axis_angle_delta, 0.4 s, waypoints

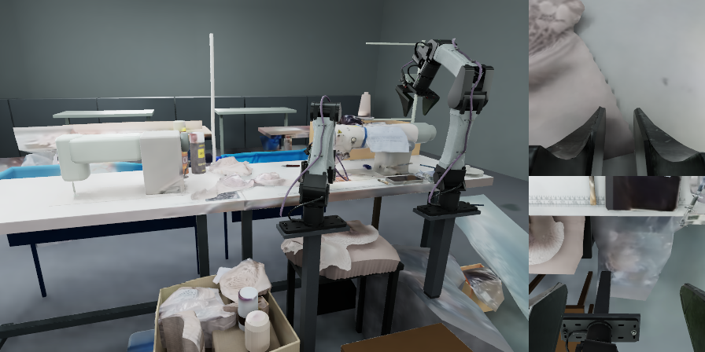R 275 -294 318, 49 0 -87, 2 -100 1, 87. L 431 117 23, 96 24 -15, 25 -97 3, 21. Camera -827 626 438, 92 -25 -29, -26 -97 0

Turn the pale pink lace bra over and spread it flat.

right position: 0.0 0.0 0.0
left position: -0.5 0.1 -1.3; rotation: 0.55 0.77 -0.33 3.1; gripper: 0.0
